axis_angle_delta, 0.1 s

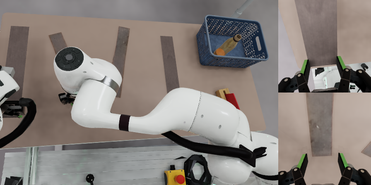R 388 260 39, 0 -2 -100, 35 -94 2, 73. L 313 489 103, 0 0 -100, 2 -100 0, 64. Camera 146 208 857, 31 -21 -93, -5 -98 20

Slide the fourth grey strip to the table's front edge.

right position: -0.1 0.3 -2.2; rotation: 0.78 -0.62 -0.04 0.6; gripper: 7.3
left gripper: 2.4
